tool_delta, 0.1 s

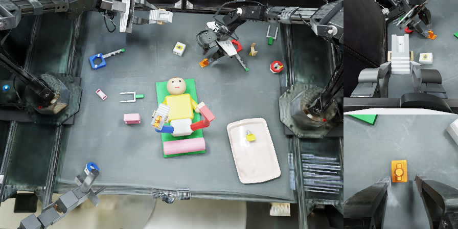R 149 875 481, -43 87 -24, -50 0 87, 31. L -52 747 571, 84 52 15, -14 48 -87, 31. Camera 909, 1 96 28, 100 -1 0

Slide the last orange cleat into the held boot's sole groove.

R503496507500501500499 L500500500500500500469
